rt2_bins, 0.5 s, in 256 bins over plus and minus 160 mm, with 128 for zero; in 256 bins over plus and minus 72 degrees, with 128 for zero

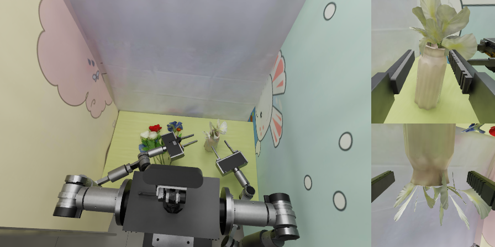R 403 -210 188, 86 49 -16, -50 87 0, 81. L 414 -53 229, 47 -88 -8, -87 -47 14, 39. Camera -89 -34 1335, 48 3 -88, 8 -100 1

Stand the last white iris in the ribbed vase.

0 113 119 127 128 128 128 29 128 128 128 128 128 128 145
